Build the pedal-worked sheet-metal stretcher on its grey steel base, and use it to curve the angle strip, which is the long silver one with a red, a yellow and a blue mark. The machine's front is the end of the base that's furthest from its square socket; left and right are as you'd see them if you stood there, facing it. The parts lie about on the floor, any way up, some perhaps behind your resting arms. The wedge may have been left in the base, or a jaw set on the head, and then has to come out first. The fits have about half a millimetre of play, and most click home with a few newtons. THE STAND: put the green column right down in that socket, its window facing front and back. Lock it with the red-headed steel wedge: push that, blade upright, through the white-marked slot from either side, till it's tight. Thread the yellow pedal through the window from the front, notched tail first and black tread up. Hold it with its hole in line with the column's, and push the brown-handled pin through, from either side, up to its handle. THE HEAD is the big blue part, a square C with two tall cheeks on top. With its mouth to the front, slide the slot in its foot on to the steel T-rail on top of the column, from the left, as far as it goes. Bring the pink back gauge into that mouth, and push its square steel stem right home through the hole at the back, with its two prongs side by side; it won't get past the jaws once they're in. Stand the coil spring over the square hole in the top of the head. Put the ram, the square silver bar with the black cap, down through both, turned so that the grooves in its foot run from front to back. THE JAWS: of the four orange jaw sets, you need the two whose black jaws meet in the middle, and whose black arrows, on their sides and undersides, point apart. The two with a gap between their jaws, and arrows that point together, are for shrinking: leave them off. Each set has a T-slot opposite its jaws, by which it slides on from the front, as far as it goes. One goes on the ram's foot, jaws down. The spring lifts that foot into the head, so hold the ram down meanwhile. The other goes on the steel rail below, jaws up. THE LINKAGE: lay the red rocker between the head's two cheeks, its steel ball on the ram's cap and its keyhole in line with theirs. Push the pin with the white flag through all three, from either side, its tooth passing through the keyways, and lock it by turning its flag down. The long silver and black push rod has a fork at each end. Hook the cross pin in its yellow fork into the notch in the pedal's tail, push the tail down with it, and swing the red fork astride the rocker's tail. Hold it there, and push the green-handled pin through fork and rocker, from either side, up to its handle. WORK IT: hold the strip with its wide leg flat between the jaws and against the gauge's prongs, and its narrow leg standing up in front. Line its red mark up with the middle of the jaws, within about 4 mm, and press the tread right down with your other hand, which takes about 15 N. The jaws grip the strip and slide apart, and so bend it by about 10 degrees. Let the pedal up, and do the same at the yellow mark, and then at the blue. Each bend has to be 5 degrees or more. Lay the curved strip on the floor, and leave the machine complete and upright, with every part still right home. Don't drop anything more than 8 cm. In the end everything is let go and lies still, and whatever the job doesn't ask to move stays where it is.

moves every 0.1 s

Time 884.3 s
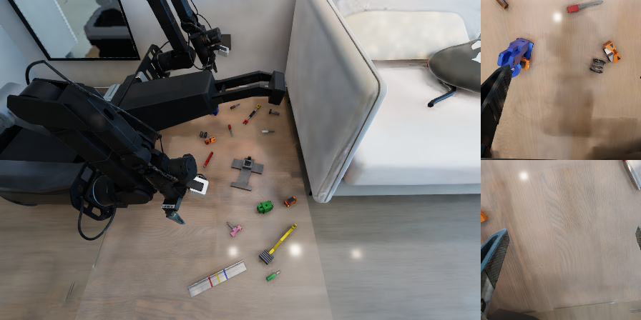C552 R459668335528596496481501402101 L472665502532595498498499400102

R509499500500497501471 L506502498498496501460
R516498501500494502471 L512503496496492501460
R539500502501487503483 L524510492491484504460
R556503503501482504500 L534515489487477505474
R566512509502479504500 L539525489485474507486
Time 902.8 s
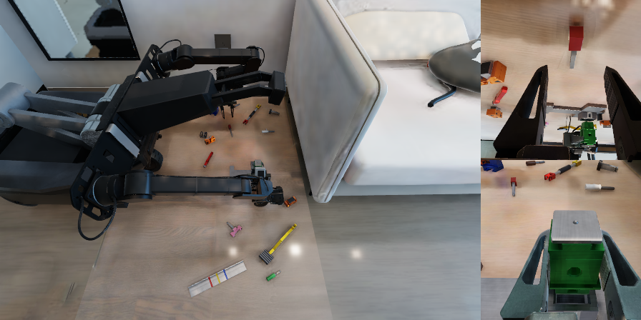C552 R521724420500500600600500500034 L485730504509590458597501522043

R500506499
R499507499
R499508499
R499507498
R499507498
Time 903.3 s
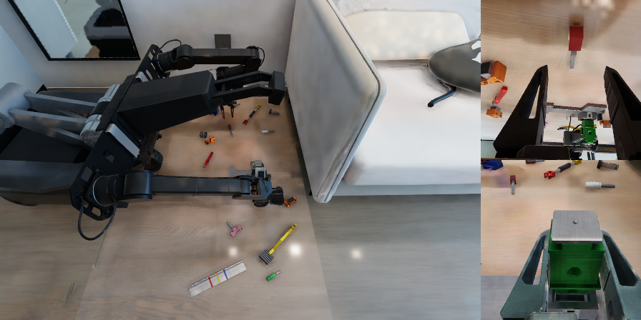C552 R521725420500500600600501500034 L485730504509590458597501522043

R499507498
R498507499498500501490
R498508499
R499508499
R499507498
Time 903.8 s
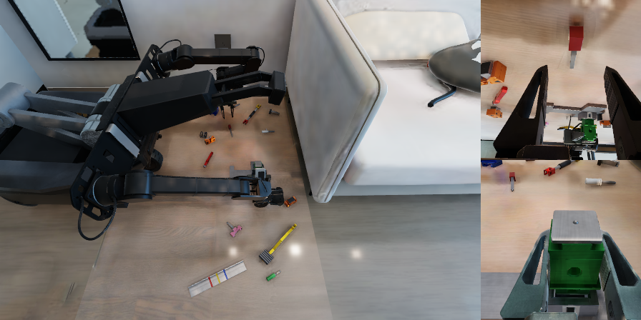C552 R521726420500501600600501500034 L485730504509590458597501522043

R498507498
R498508498
R498509498
R498510498
R500500500500500500490
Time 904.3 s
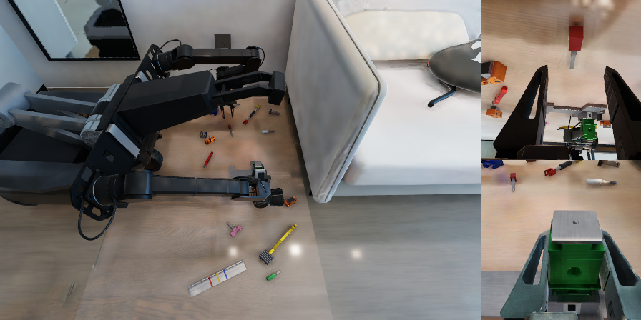C552 R521727420500500600600502500034 L485730504509590458597501522043

R500500500
R499502500
hold
R498504499498500500490
R497507497497500500490
R496505498
R496504498
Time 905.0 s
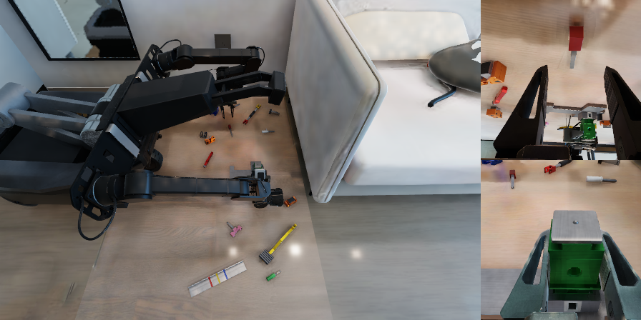C552 R521727420500501600600500500034 L485730504509590458597501522043

R497504500
R497504501
R498504501
R499503501
R500503500
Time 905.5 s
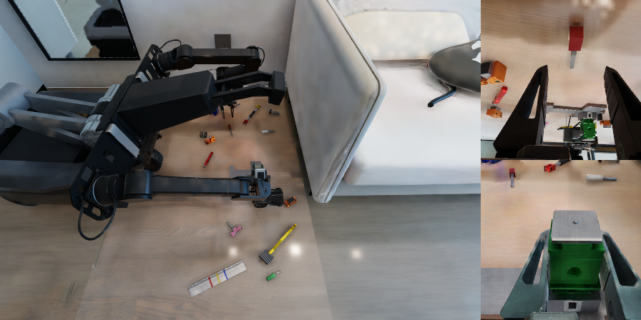C552 R521728420500502600600501500034 L485730504509590458597501522043

R501503500
R501503498
R500502497
R499502497
R498502496
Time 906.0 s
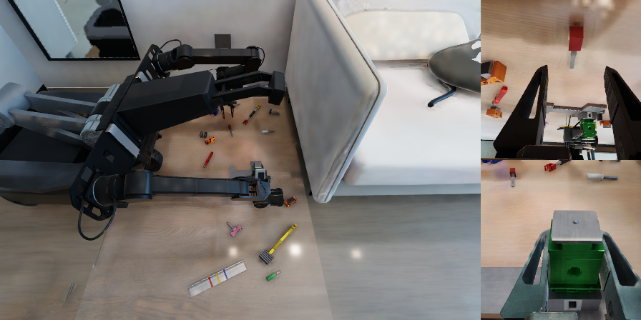C552 R521728420500502600600501500034 L485730504509590458597501522043

R498502497
R497501498
R498501499
R499502499
R499502499
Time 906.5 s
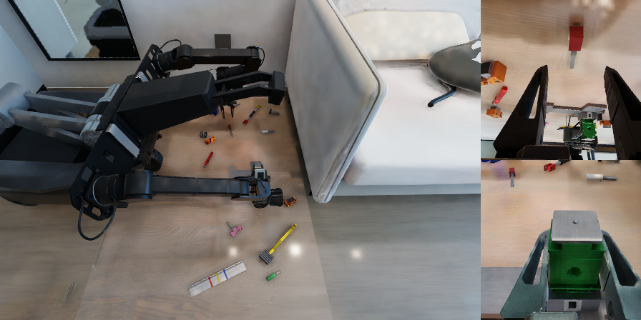C552 R521728420500502600600501500034 L485730504509590458597501522043

R499502499
R498502499
R498502499
R499502499
R499502499
R498502499
R499502499
hold
R499502499
R499504499
R499505500
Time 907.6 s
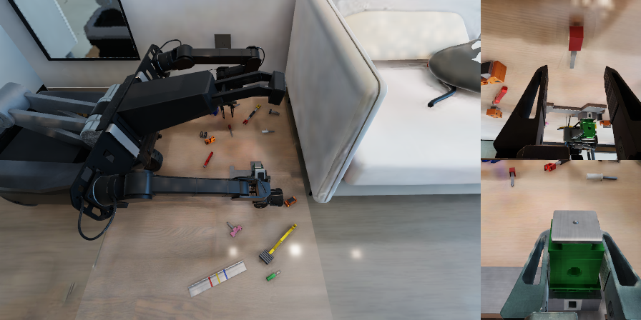C552 R521728420500502600600501500034 L485730504509590458597501522043

R499505500
R499504500
R499503500
R499504500
R498504500499500500490
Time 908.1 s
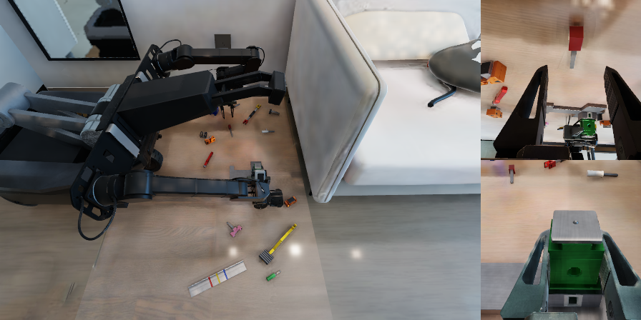C552 R521730420500502600600501500034 L485730504509590458597501522043

R498505499
R498505499
R498506499498500501490
R497507499
R497508498
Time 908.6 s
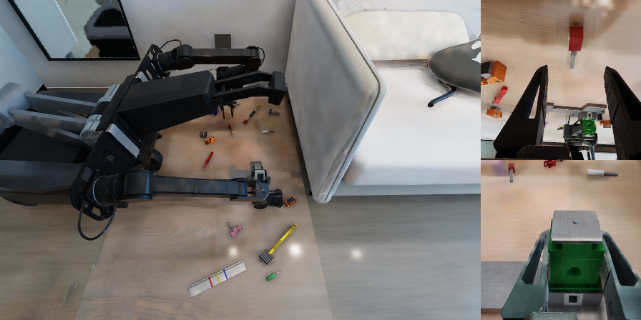C552 R521730420500502600600501500034 L485730504509590458597501522043

R497509498
R496511498
R496511498497500501490
R500500500500500500490
hold
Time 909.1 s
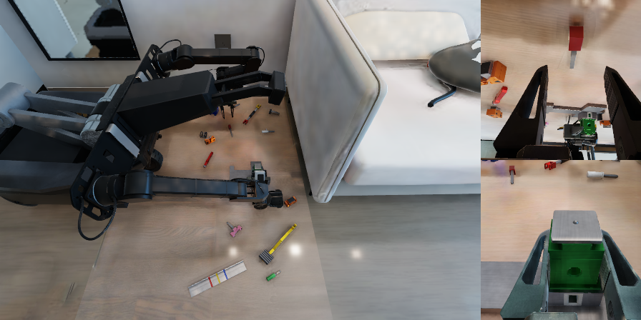C552 R521730420500500600600501500034 L485730504509590458597501522043

hold
hold
R501500501
R502498502500500499490
R502499501500500499514
R501500500500500499512
R501500500500500499510
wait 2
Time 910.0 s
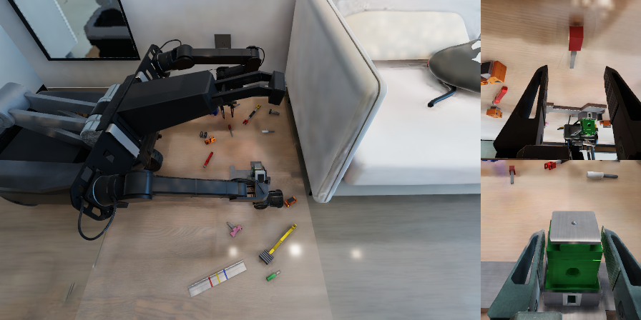C552 R521730420500500600600500500045 L485730504509590458597501522043

hold
R500500496
R500501491
R500500482
R502500473
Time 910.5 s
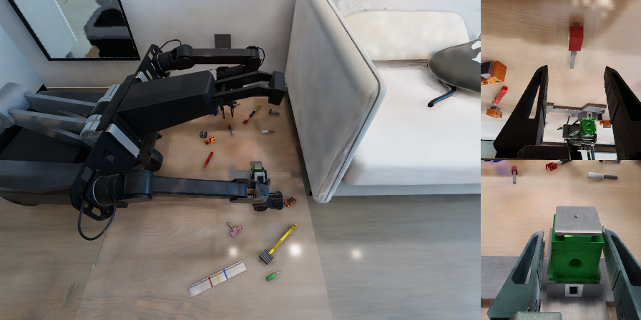C552 R521730416499499600600500501045 L485730504509590458597501522043

R502500475
R502500482
R500500492
R500500497
hold
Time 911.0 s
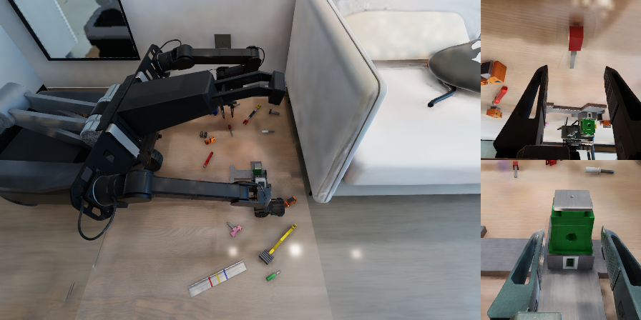C552 R521730410499500600600500501045 L485730504509590458597501522043

hold
L501501498503500500500
L501502497505500501500
L502504492509500502500
L504506489514501502500
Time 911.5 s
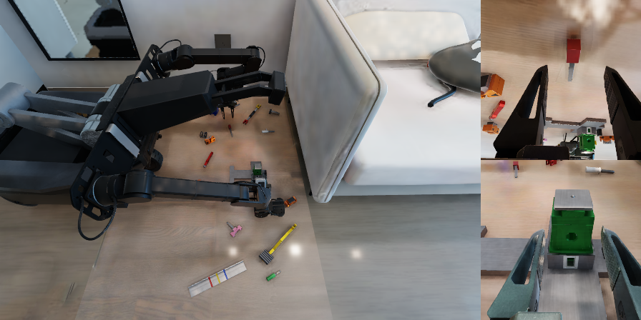C552 R521730410499500600600500501045 L485732504508595470597499522043

L504507486512501502500
L503508486509500502500
L502512490505500502500
L504514491502501500500
L503515494
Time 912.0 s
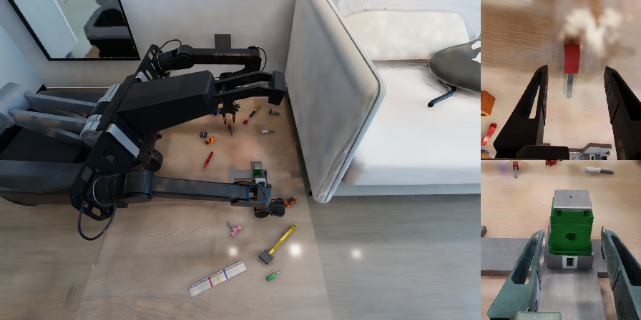C552 R521730410499500600600500501045 L487737500506598482598498521043

L500516494
L500513496
L501510497
L500505498499499500460
L499502498499499500460
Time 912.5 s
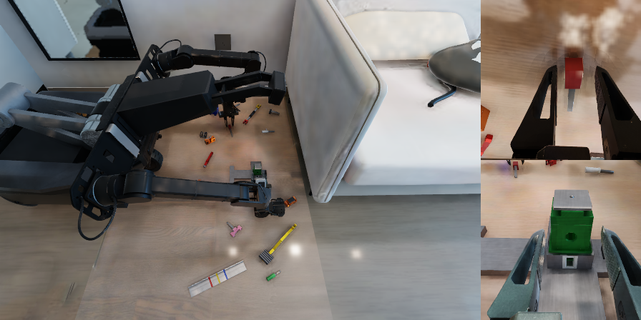C552 R521730410499500600600500501045 L487742500506598482598498522021

L499501498500500501472
L499500498500500501488
L500500498499500500488
L500500498499500500488
hold
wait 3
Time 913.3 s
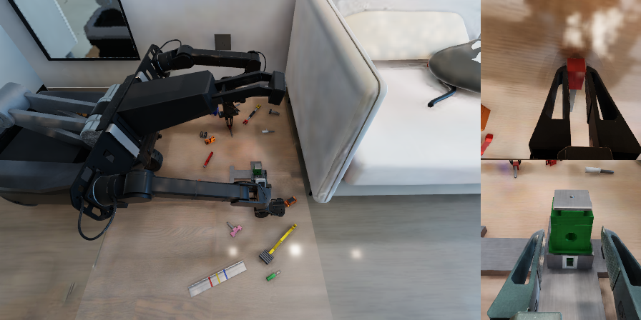C552 R521730410499500600600500501045 L487742499505598482598499522014

hold
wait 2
R501499500496500500508 L500494500
R502498500491500501508 L500487500
R502493497481501501505 L505479494
R501488493474501500500 L511474488500502500490
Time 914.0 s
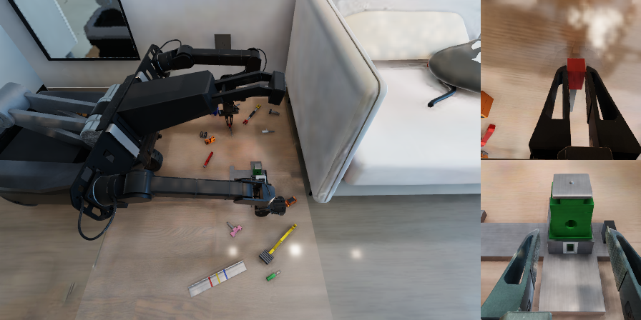C552 R521731408500521598600501500052 L487737498504598481598500522014

R499485501475500500500 L524487469500504499490
R498487508476500500500 L535501454499506500490
R497493512484499500500 L545502441497507499490
R497495512491499500500 L550495439497507497490
R499499507496500500500 L549490439496507496490
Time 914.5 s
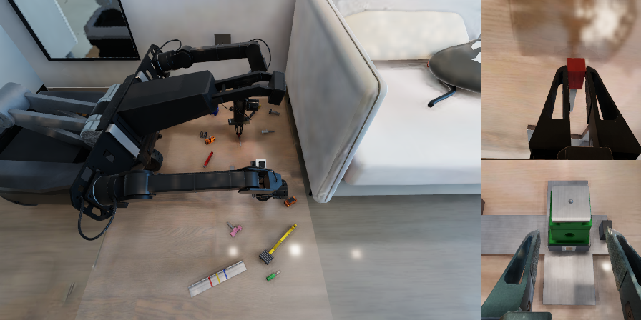C552 R521728410500550587600501500052 L502736475501598480599502512014

R499499504 L547489441496507497490
R500499502 L545497442495506498490
R501499502 L546503440494506497490
R501499502 L533510451495505497490
R501499502 L519512462497504499490
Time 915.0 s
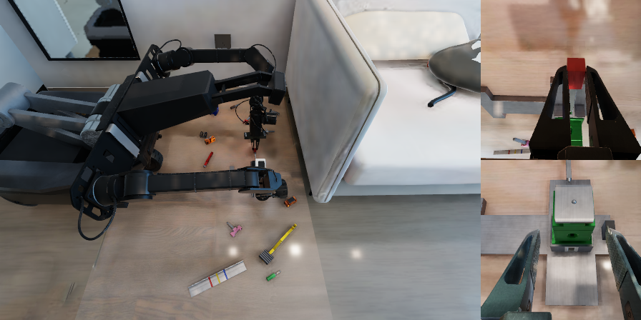C552 R521728411500550587600501500052 L520736448502596472600499503014

L508510479
L503508488
L501504497
hold
hold
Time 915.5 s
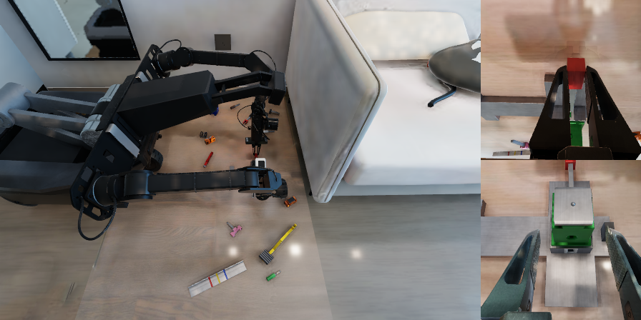C552 R521728411500550587600501499052 L521739444501596471600499502014

hold
R500502504 L500500500
R500504509 L500499499
R500507516
R498511521500499499500 L499499498
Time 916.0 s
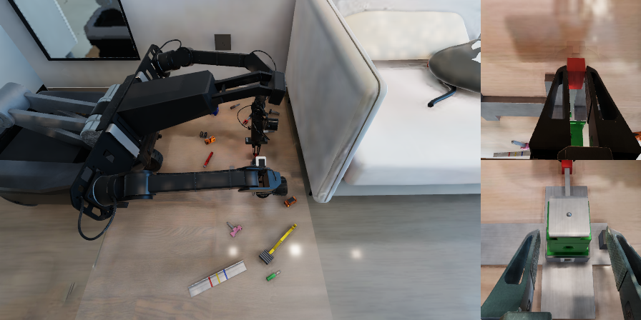C552 R522729415501550586600500499052 L521739444501596472600499502014

R497511519
R497509516 L499500498499501500490
R499507511
R499506510
R498504505500500501460
